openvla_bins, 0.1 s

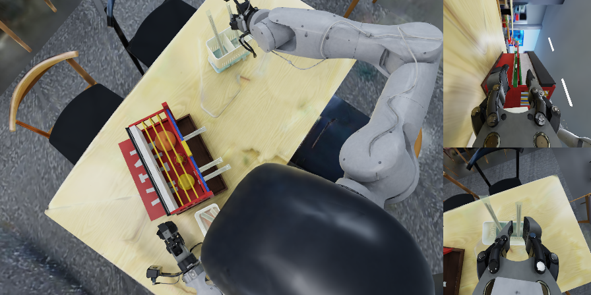R 44 -407 1064, -39 -46 80, 83 -55 9, 21. L -177 243 1055, -59 -80 14, 0 -17 -99, 33. Camera 1179, 0 -16 -99

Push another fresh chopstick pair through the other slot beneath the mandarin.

126 125 132 128 128 128 44 128 128 128 128 128 128 69
